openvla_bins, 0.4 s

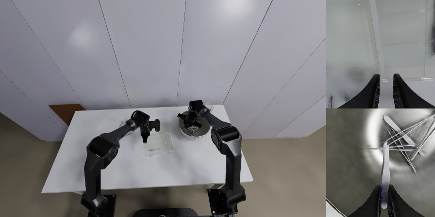R 157 119 960, -10 62 78, 86 45 -24, 7. L -107 166 923, -2 54 84, 7 84 -54, 14. Camera 913, -1 -62 -78

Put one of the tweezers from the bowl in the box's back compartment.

115 122 114 141 99 80 0 102 107 145 133 126 142 33
